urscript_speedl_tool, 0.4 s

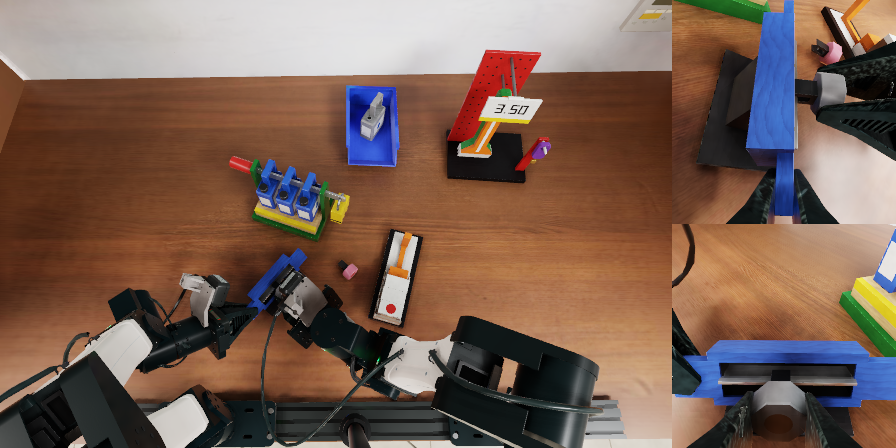R -98 727 157, -71 40 58, 63 -2 78, 27. L -164 741 129, 75 50 44, 66 -50 -56, 8. Camera 790, -1 93 37, 100 1 0

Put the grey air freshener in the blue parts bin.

speedl(in_tool([0.039, 0.038, -0.091, -0.08, -0.01, 0.08]), a=5) # right
rq_move(215) # right
speedl(in_tool([-0.001, 0.000, -0.001, 0.00, 0.00, 0.00]), a=5) # left
rq_move(255) # left
